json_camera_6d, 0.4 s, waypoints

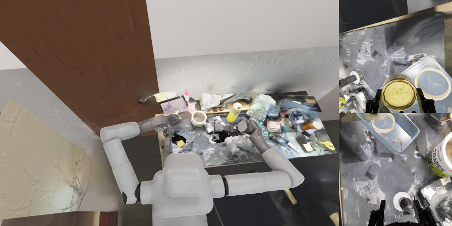R 328 171 1274, -51 33 80, 11 -89 44, 51. L 78 208 1278, 49 56 67, -86 23 45, 63. Camera 1344, -2 -48 -87
{"right": {"position": [0.328, 0.171, 1.274], "rotation": [-0.855, -0.311, -0.415, 0.110, -0.890, 0.442], "gripper": 0.051}, "left": {"position": [0.078, 0.208, 1.278], "rotation": [-0.101, 0.797, -0.595, -0.865, 0.226, 0.449], "gripper": 0.063}}

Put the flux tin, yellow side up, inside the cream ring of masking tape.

{"right": {"position": [0.341, 0.162, 1.281], "rotation": [-0.911, -0.288, -0.296, 0.125, -0.876, 0.467], "gripper": 0.050}, "left": {"position": [0.069, 0.203, 1.284], "rotation": [-0.062, 0.799, -0.598, -0.922, 0.184, 0.341], "gripper": 0.056}}
